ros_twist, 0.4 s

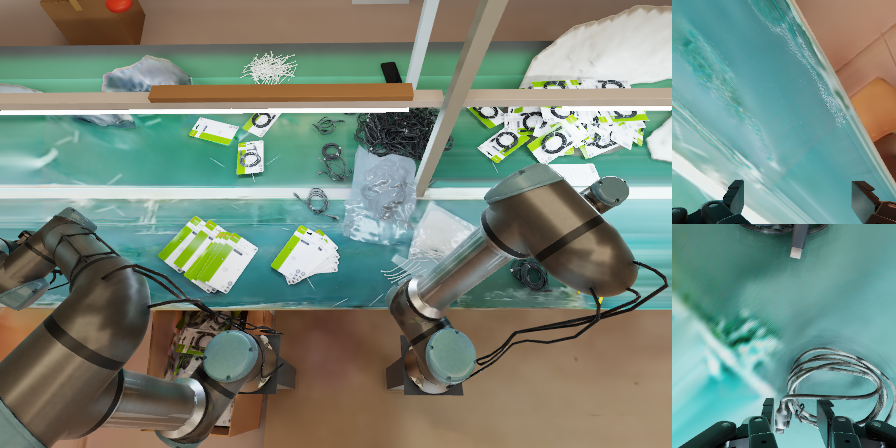R 425 -716 62, 18 -16 -97, 65 76 0, 38. L 239 848 242, 29 41 -86, -82 57 0, 88. Camera -97 -4 1089, 46 2 -89, 1 -100 -1

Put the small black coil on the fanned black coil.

right_twist: {linear: {x: -0.001, y: 0.000, z: 0.059}, angular: {x: 0.00, y: 0.00, z: 0.00}}
right_gripper: {position: 0.054}
left_twist: {linear: {x: 0.000, y: 0.000, z: 0.000}, angular: {x: 0.00, y: 0.00, z: 0.00}}
left_gripper: {position: 0.088}
